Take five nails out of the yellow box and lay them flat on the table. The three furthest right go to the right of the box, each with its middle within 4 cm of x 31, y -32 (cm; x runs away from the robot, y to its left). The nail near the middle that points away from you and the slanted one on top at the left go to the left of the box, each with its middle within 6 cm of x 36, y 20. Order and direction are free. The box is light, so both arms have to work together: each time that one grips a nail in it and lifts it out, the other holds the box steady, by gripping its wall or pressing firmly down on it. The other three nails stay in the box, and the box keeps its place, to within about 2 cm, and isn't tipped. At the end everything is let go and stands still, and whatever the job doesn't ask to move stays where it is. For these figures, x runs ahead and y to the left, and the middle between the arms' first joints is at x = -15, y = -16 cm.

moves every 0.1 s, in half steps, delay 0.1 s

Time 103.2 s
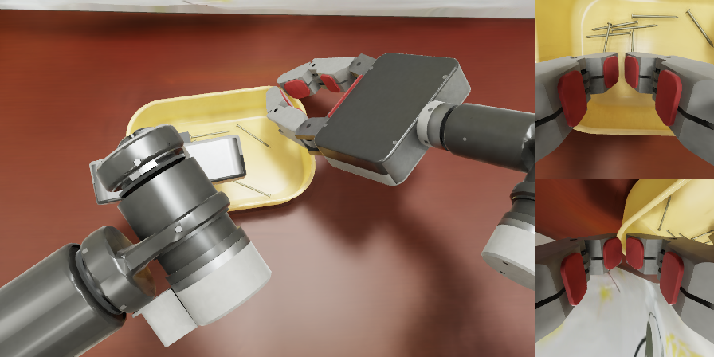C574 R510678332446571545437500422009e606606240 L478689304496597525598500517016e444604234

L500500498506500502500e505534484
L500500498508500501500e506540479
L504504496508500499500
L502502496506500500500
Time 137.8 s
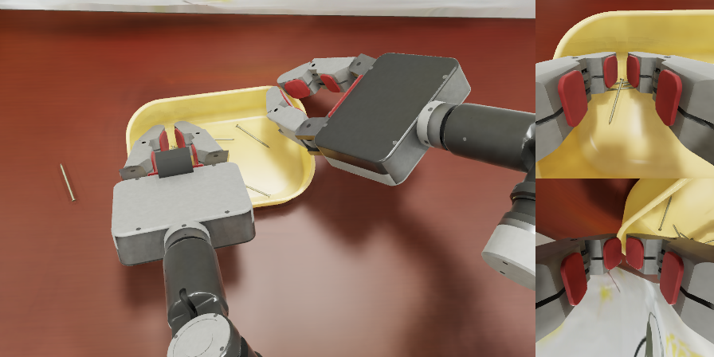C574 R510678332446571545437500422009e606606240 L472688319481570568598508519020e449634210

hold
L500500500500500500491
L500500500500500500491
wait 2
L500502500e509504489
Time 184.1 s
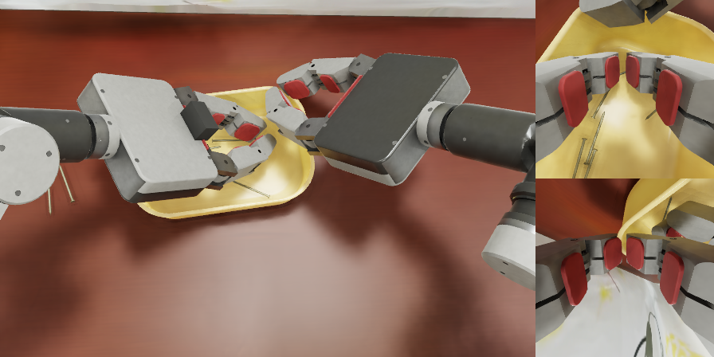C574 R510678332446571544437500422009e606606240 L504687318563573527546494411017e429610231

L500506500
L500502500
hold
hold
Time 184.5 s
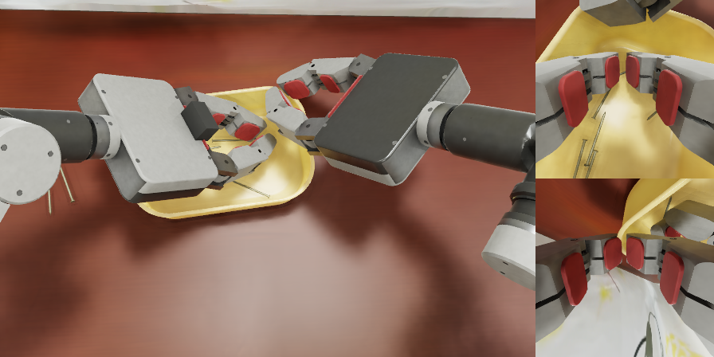C574 R510678332446571544437500422009e606606240 L504687319563573527546494411017e429610231

hold
L500502502496494506500
L502502504495490514500
L504502500497496510500
L504502500497496510500
L502502504493492515500
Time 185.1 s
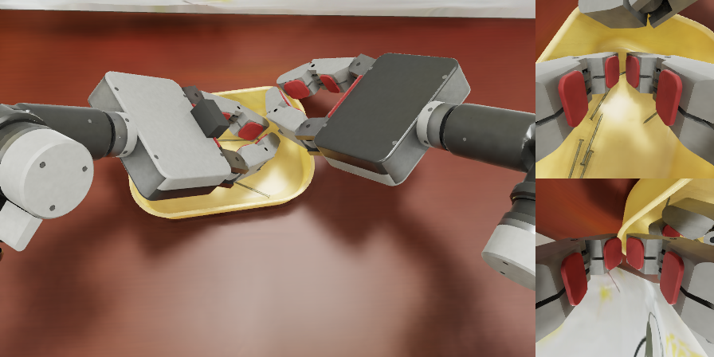C574 R510678332446571544437500422009e606606240 L504688319556578528551494414017e432609232

L504500502497496508500
hold
hold
hold
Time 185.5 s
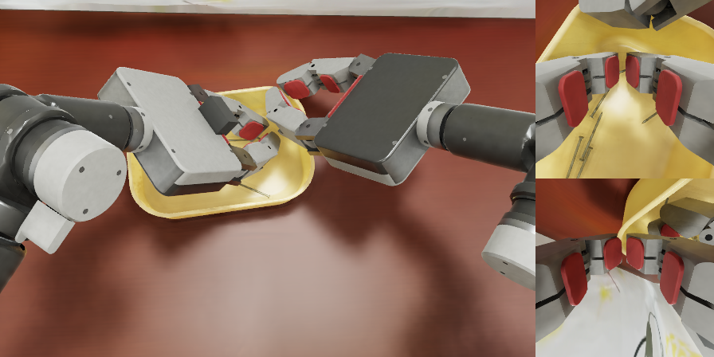C574 R510678332446571544437500422009e606606240 L505688319551581528553495416018e435607233

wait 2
L500500502500488502500
L500500504498476502500
L500504500498482500500
L500504502500482500500
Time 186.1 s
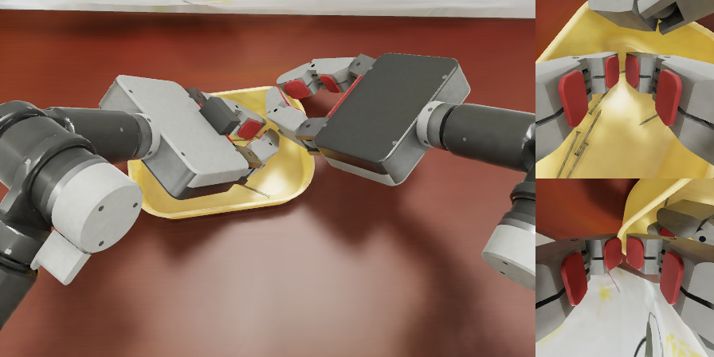C574 R510678332446571544437500422009e606606240 L504688320547582532563495422017e435612231

L500502504500476502500
L502502500498482502500
hold
hold
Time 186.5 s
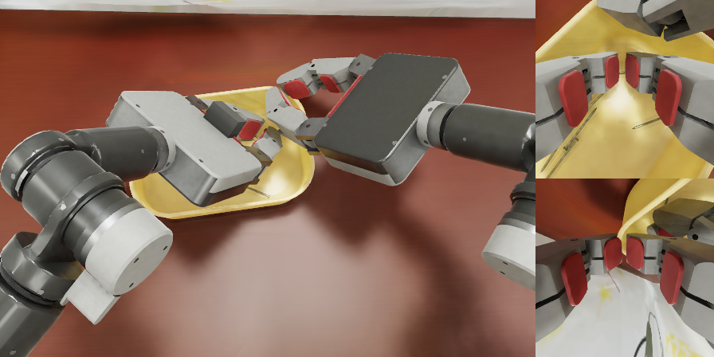C574 R510678332446571544437500422009e606606240 L504688321542583538572495431017e437617228

hold
hold
L498492500502500502500
L496482500
L490486499502508504500
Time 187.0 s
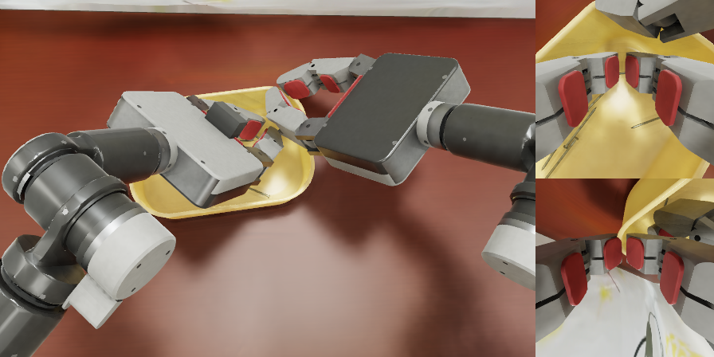C574 R510678332446571544437500422009e606606240 L504687320541583538572496431017e437616228

L480496498500516506500
L470498498498518506500
L466498499498520506500
L466498499498520506500
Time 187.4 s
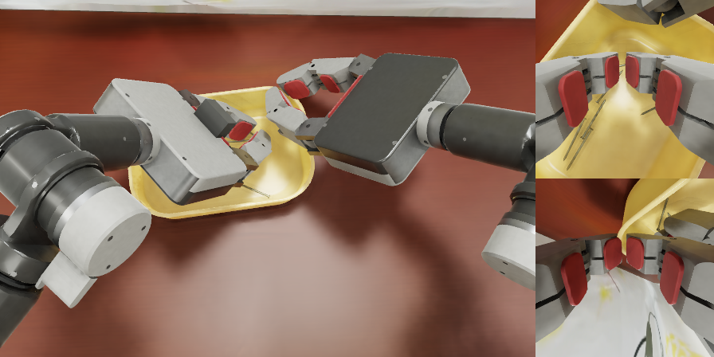C574 R510678332446571544437500422009e606606240 L500687319542585533563499422017e434612231

L466498499498518506500
L472498498500514504500
L478500498500508502500
L480502496
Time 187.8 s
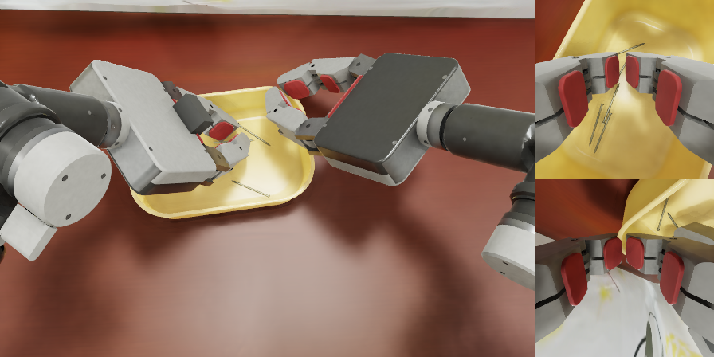C574 R510678332446571544437500422009e606606240 L493687318543586527553500415017e431606233

L482502495
L490502497
hold
hold
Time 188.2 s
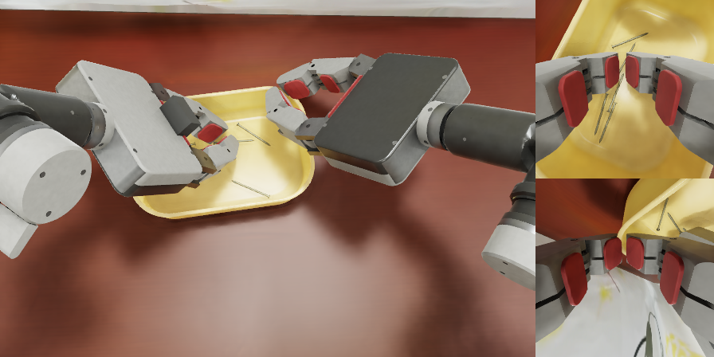C574 R510678332446571544437500422009e606606240 L490687318542587527552501415017e429607233

hold
L502502500
L504502498
L502502496
hold
L500502500
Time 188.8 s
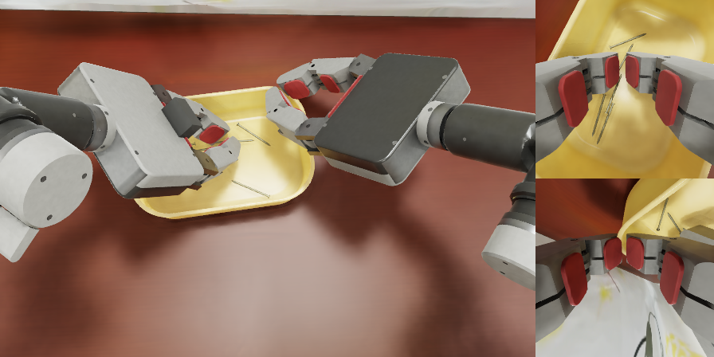C574 R510678332446571544437500422009e606606240 L491687317543587527552500415017e429607233

L500502502
L502504500
L502504500
L500504500
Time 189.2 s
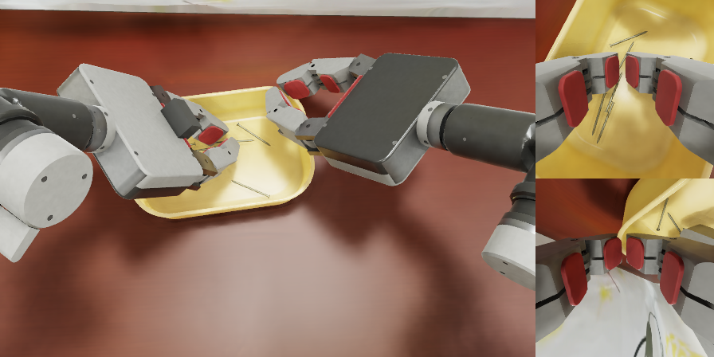C574 R510678332446571544437500422009e606606240 L490688317542587526553500415017e429607233

L500504500
L500504500
L500504500
hold
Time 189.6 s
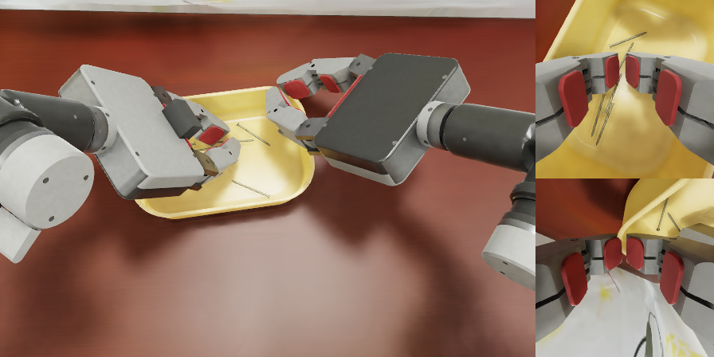C574 R510678332446571544437500422009e606606240 L491688317543586527553500415017e429608233

hold
hold
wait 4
L500498500503500492500
L498498500505500484500
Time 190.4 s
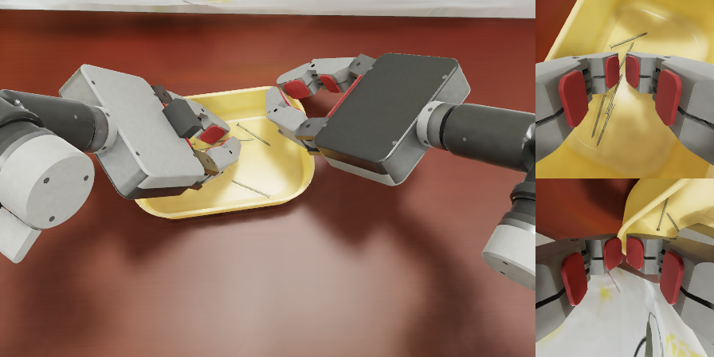C574 R510678332446571544437500422009e606606240 L491688317544586527552500415017e429608232

L494500498505500482500
L496498498505500482500
L496502498501498490500
hold
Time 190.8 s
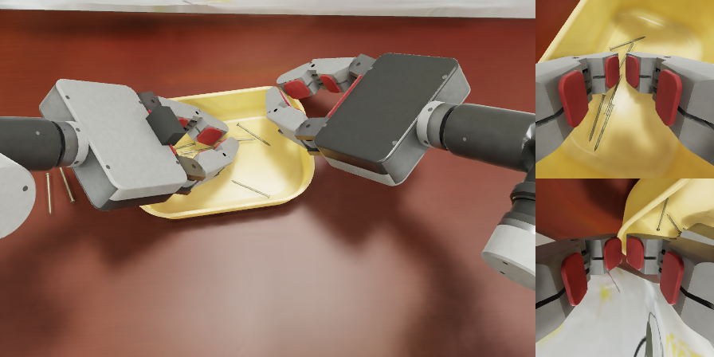C574 R510678332446571544437500422009e606606240 L490688317554579530552497415017e423614228

hold
hold
hold
L502498500502500496500
L504498500505500492500
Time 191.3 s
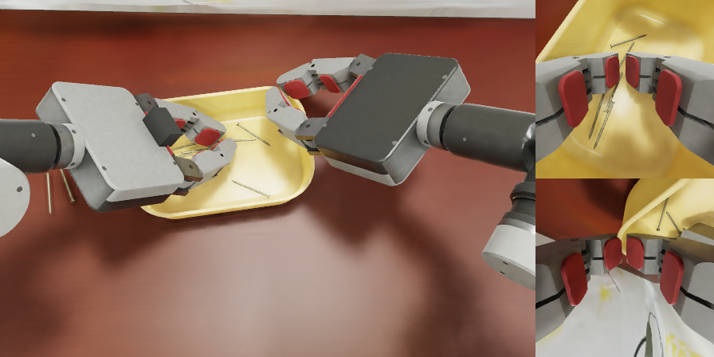C574 R510678332446571544437500422009e606606240 L490688317555578530552496415017e422615227

L502500500505500490500
L502500498503500488500
L502500500501500492500
L504500500
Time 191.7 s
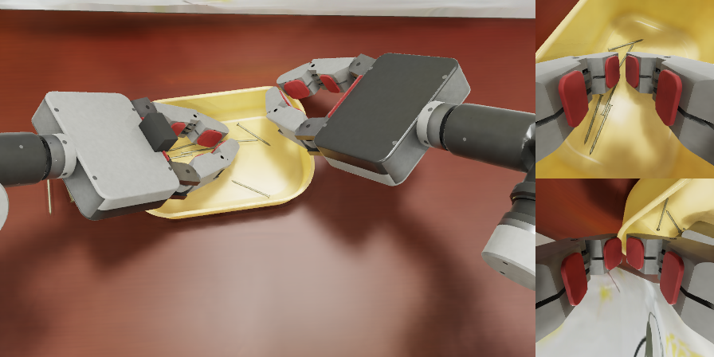C574 R510678332446571544437500422009e606606240 L491688317560573532552495415017e420619225

L506498500
L506498502
hold
L504498500
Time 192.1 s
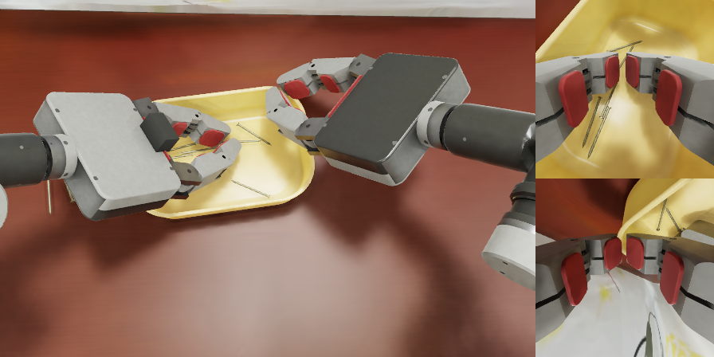C574 R510678332446571545437500422009e606606240 L492688317561573532552495415017e421619224

L504498500502500498500
L504498502
L506500500
L504500500500500498500
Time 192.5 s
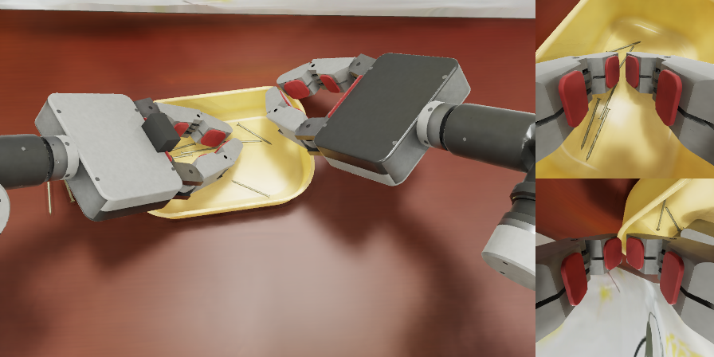C574 R510678332446571545437500422009e606606240 L492688317561572533552495415017e421619224

hold
hold
hold
hold
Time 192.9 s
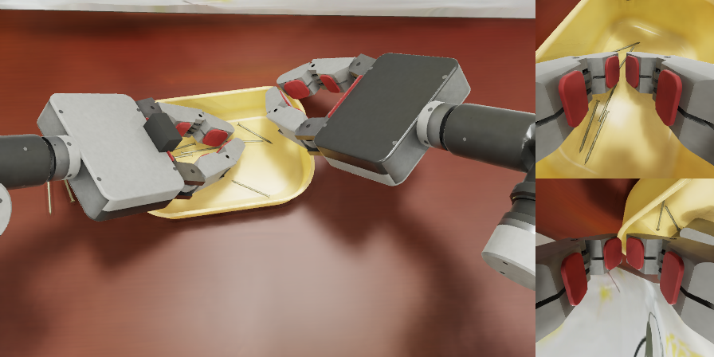C574 R510678332446571545437500422009e606606240 L493688317561572533552495415017e421619224

L500494500500500502500
L502490500498500504500
L500492502497500508500
L498494502497498510500
L496496502497498512500
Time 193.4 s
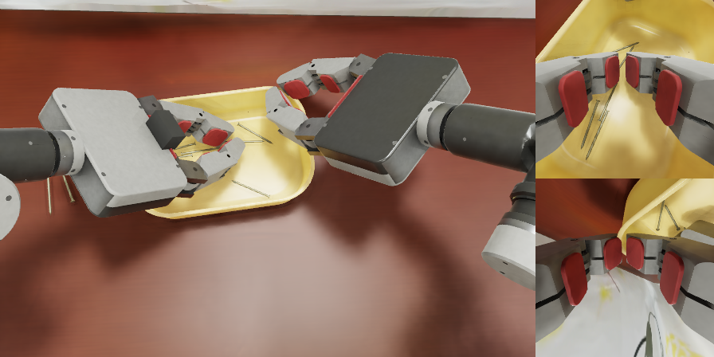C574 R510678332446571545437500422009e606606240 L492687317558575531553495415017e422617226

L494500500495500514500
L494500502495498514500
L494500502495498514500
L496500500495500514500
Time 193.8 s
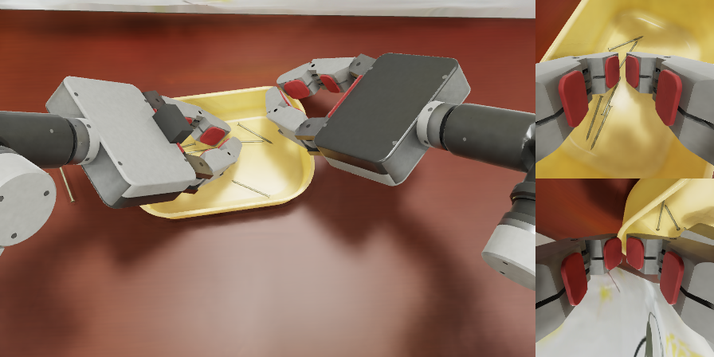C574 R510678332446571545437500422009e606606240 L491687317549582529554497416017e426613230

L496500502495498514500
L496500502497498512500
L498498500499500508500
hold
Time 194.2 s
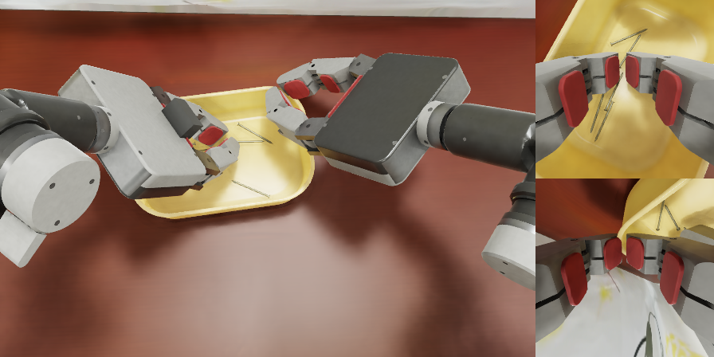C574 R510678332446571545437500422009e606606240 L490688317540588527555500417017e430607233

hold
hold
hold
L504500502
L508500501
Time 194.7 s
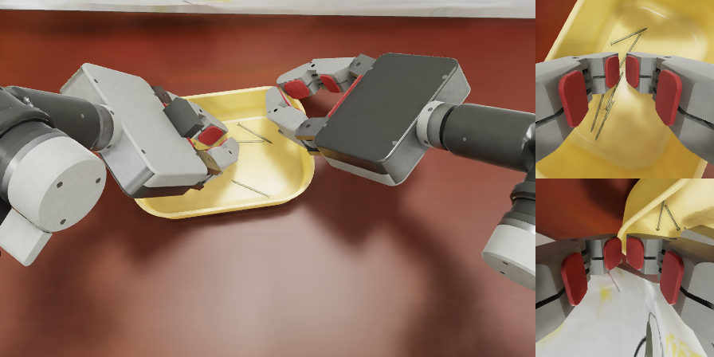C574 R510678332446571545437500422009e606606240 L490688317539588526555500416017e431607233

L508500499
L508500499
L504500502
L504500502
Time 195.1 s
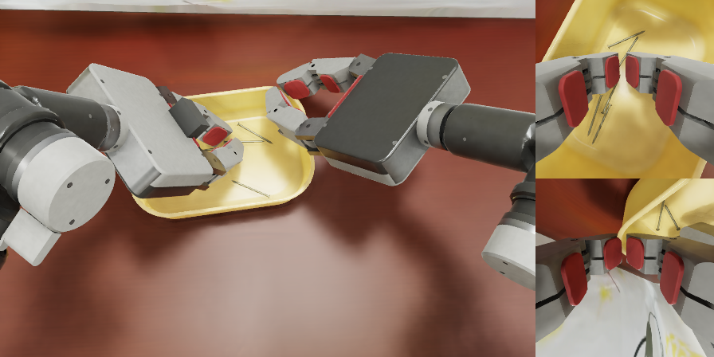C574 R510678332446571545437500422009e606606240 L492688317539588526555500417017e432606233

L506500500
L506500500
L504502500
L504500502
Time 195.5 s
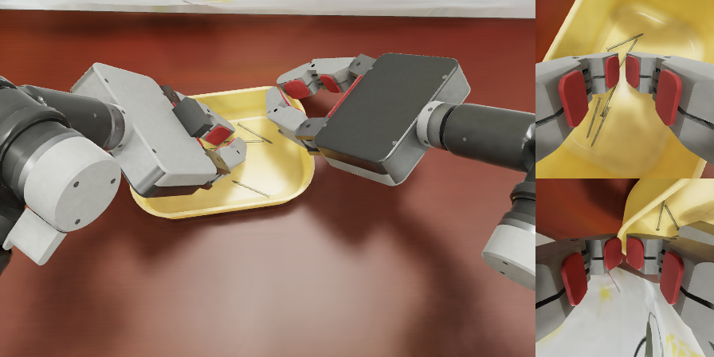C574 R510678332446571545437500422009e606606240 L493688317539588526555500416017e433606234

L504500502
L504500500
L502502500
L502504500
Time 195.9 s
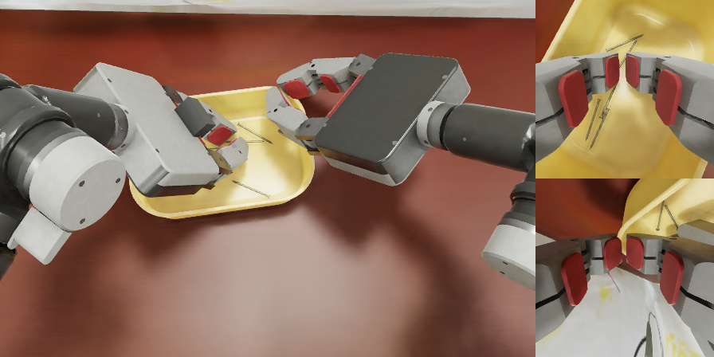C574 R510678332446571545437500422009e606606240 L493688317539588526555500417017e433606234

hold
L500502500
L500504500
hold
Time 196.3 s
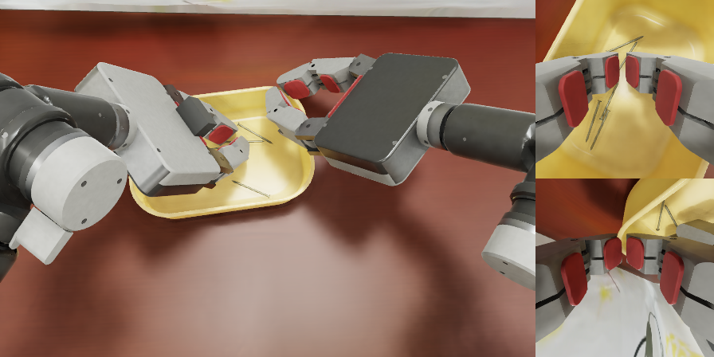C574 R510678332446571545437500422009e606606240 L494688317539588527555501417017e433606234

L500504500
hold
L500504500
hold
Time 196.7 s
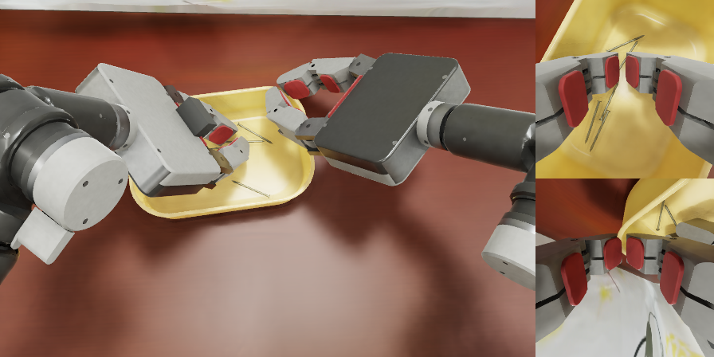C574 R510678332446571545437500422009e606606240 L494688317539588527555501417017e433606234

hold
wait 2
L500500500504500494500
L498498498505500488500
L496502496507500485500
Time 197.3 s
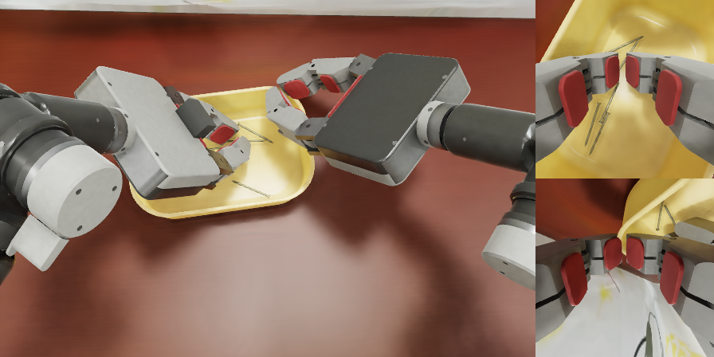C574 R510678332446571545437500422009e606606240 L494689318542586528555501416017e431609232

L498502498507500485500
L496504498507498485500
L496502498507498485500
L498502496503500492500
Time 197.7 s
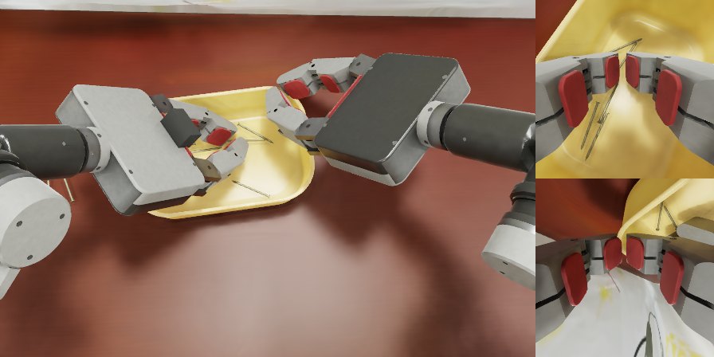C574 R510678332446571545437500422009e606606240 L494688317551579533555499416017e425617227

hold
hold
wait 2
L498500500500500498500
L498500500502500496500
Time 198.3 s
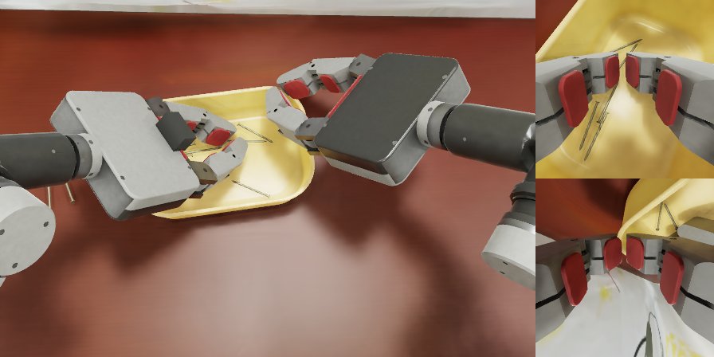C574 R510678332446571545437500422009e606606240 L493688317554577534555499416017e424620225

L496500500
L496502498502500496500
hold
hold
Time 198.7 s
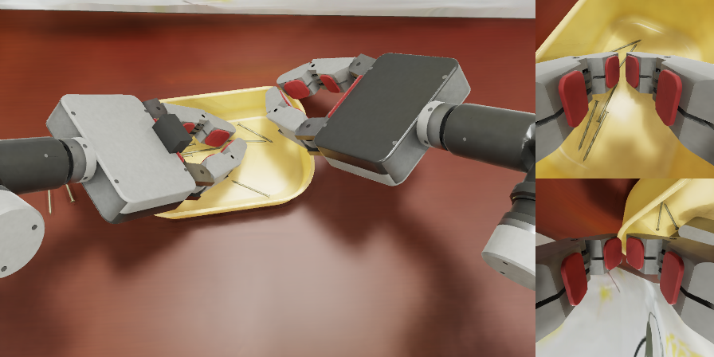C574 R510678332446571545437500422009e606606240 L493688317555576535555498416017e423621224

hold
hold
L500494502
L500488500500500502500
L500486500
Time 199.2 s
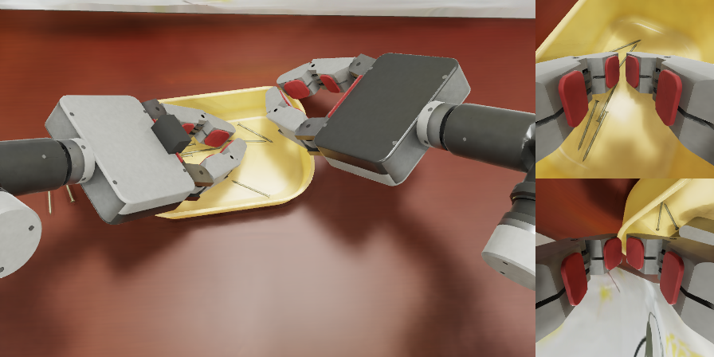C574 R510678332446571545437500422009e606606240 L493688317556575535555498416017e422621223

L500488502
L500494502
hold
hold
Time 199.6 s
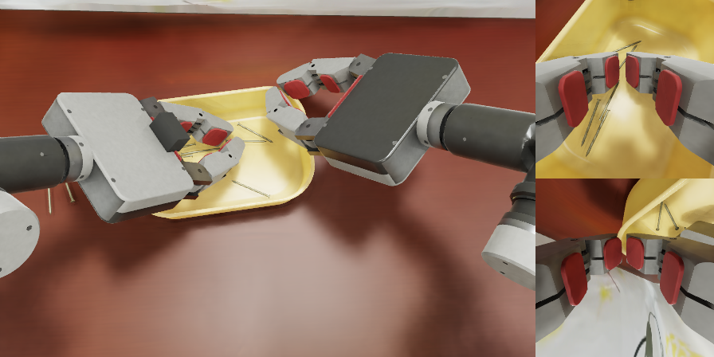C574 R510678332446571545437500422009e606606240 L492687317555576535555498417017e422620224

hold
L502500502498502504500
L504500504496504506500
L511498507497506508500
L513502509495510512500
L513502509495510512500
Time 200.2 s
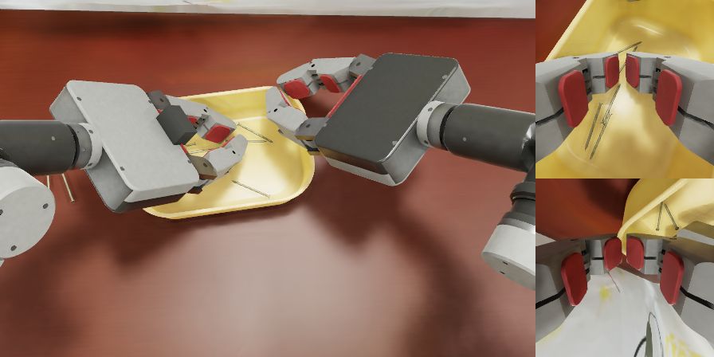C574 R510678332446571545437500422009e606606240 L494687318552580531552499415017e425614228

L511500511495510512500
L509500509497508508500
L506496506498504506500
hold
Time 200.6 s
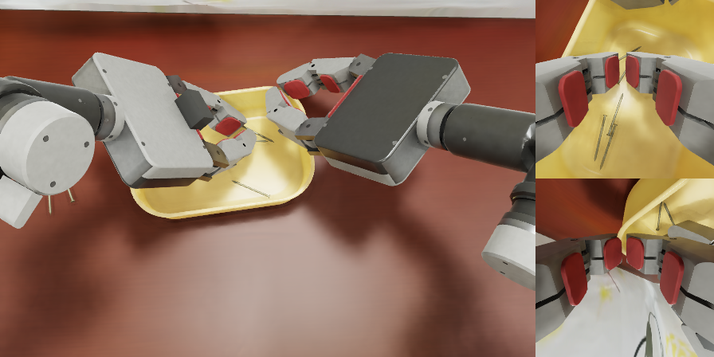C574 R510678332446571545437500422009e606606240 L496687320548584525547500412017e432602235

hold
hold
hold
L504498504504500494500
L508498505507500487500
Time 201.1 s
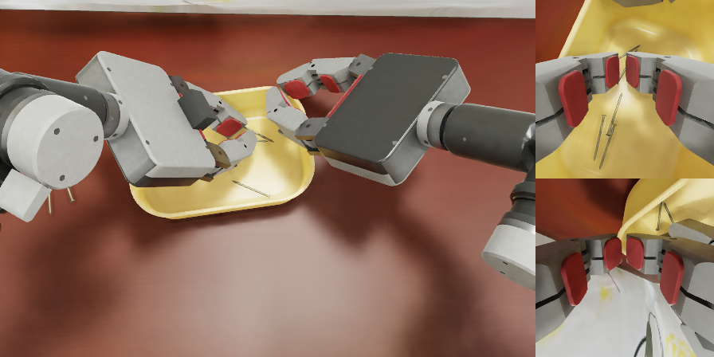C574 R510678332446571545437500422009e606606240 L497687320548584525546500411017e433601235

L504508502503500492500
L502510500
L502506500
L502506500
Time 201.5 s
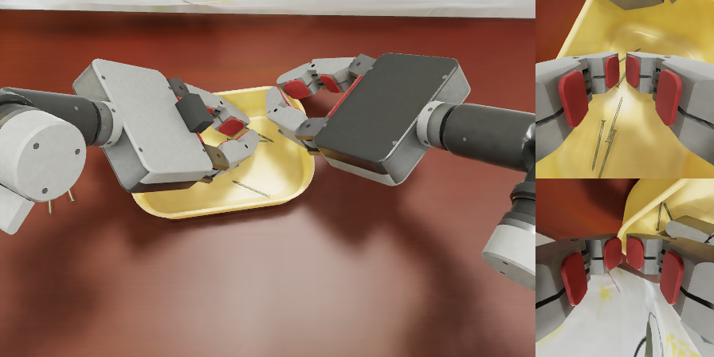C574 R510678332446571545437500422009e606606240 L498688320552581527546500411017e431605234

L502504498
L500502496
L500500494500498502500
L499502490498496504500
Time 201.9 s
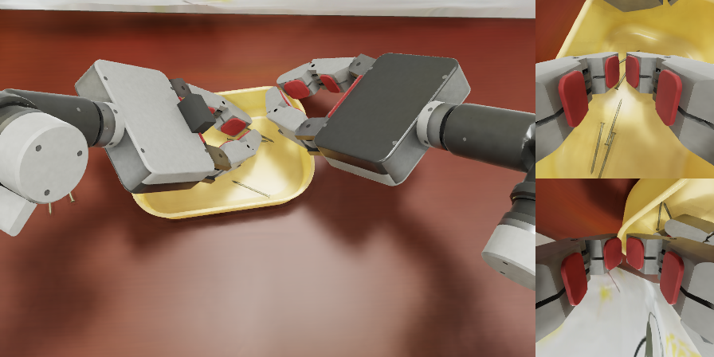C574 R510678332446571545437500422009e606606240 L498688320552581528546500411017e431606234

L503504488495494508500
L503502488493492511500
L505500488495492510500
L505502488495492510500
